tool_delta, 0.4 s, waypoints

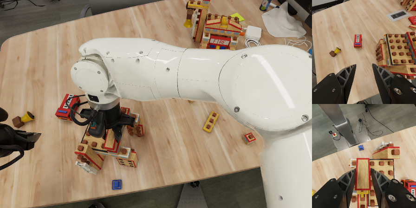R -131 547 216, -5 97 -25, -98 0 19, 31. L -360 520 207, 10 86 50, 98 0 -18, 41. Camera 744, 0 86 51, 100 0 0

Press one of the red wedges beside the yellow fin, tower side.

R496498503500500500469 L499499500500500500501
